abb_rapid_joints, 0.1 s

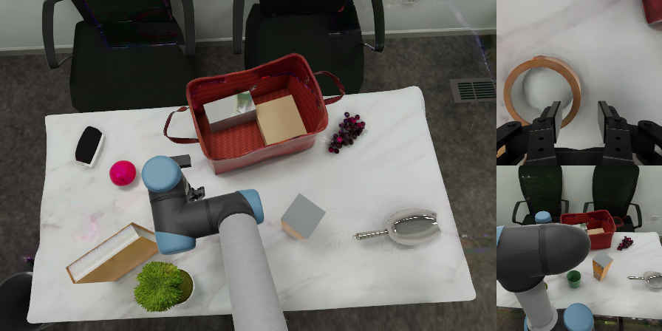R joints -174 -85 125 -130 -90 5, 421 179 100, 0 0 -100, 2 -100 0, 34. Camera 205 34 1104, 28 -4 -96, -12 -99 1
MoveAbsJ [-174.0,-85.1,125.0,-129.8,-89.9,5.0], vmax, fine, tool0;
g_MoveTo 34.0;

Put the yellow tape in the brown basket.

MoveAbsJ [-173.8,-82.9,126.2,-133.2,-89.9,5.2], vmax, fine, tool0;
g_MoveTo 33.7;
